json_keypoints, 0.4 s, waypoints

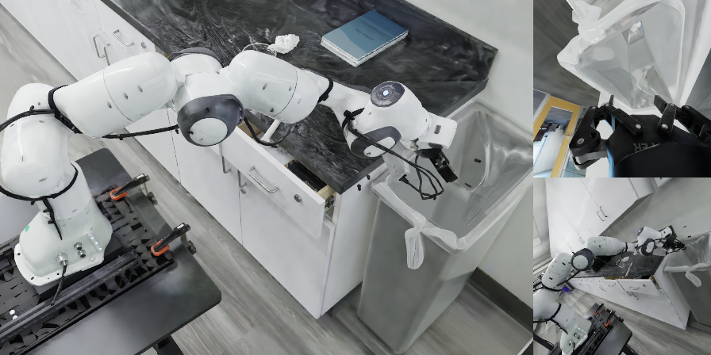R 810 -413 -7, 53 -27 -80, 45 90 -1, 87. Camera -106 -845 1008, 40 51 -76, 79 -62 0
{"arm": {"points": [745.4, -380.6, 89.3, 785.7, -460.9, -6.4, 833.3, -365.4, -7.1]}}

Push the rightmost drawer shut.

{"arm": {"points": [744.7, -379.9, 89.2, 784.6, -460.5, -6.6, 833.0, -364.9, -7.0]}}
